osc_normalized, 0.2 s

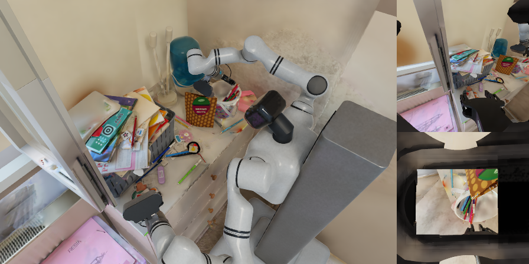R 364 -272 188, -11 -68 -72, 99 -16 -1, 20. L 238 411 230, 74 -32 -60, -41 -91 -1, 64. Camera -132 602 1049, 39 -49 -78, -78 -62 0

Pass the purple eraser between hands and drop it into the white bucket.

[0.000, 0.061, 0.111, 0.050, -0.014, 0.015, 0.37, 0.022, -0.045, -0.071, 0.003, -0.008, -0.031, -0.80]
